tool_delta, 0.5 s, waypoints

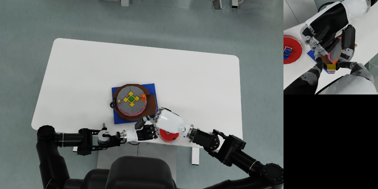R 83 1015 245, -44 85 28, -77 -52 37, 27, tips 13 126 188, 15 174 205, -4 127 155, -24 136 149, -45 144 144. L 83 1027 266, 57 -31 76, 77 52 -37, 14, tips 15 111 199, 12 162 213, 23 124 157, 41 135 149, 59 146 140. Camera 1223, 2 94 34, 100 -2 0

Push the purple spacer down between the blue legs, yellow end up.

R500500500500500500473t497504498i498493499l500500500 L500500500500500500512t499498501i499503501l500500500
